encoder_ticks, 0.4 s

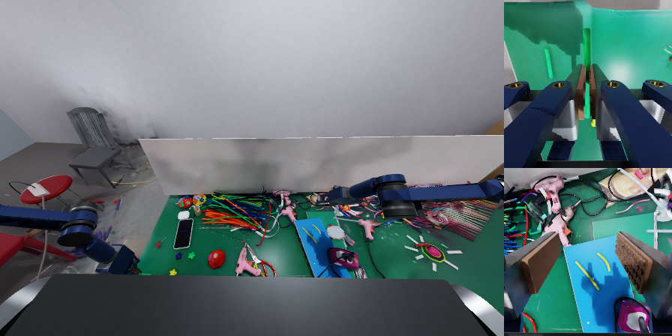R joints -26 20 -127 -137 -49 -84, 449 -329 218, 42 11 -90, -8 -98 -16, 52. L joints 50 12 -120 119 -39 27, 199 453 76, 0 -1 -100, 100 0 0, 3. Torso joints 149. Base. Camera 16 -1 822, 74 0 -68, 1 -100 1
1748,2271,599,494,1496,1096,52,2618,2189,679,3406,1600,2357,3,149,0,0,2048

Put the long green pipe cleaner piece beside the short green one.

1748,2271,599,494,1496,1096,52,2638,2228,716,3435,1608,2340,0,149,0,0,2048
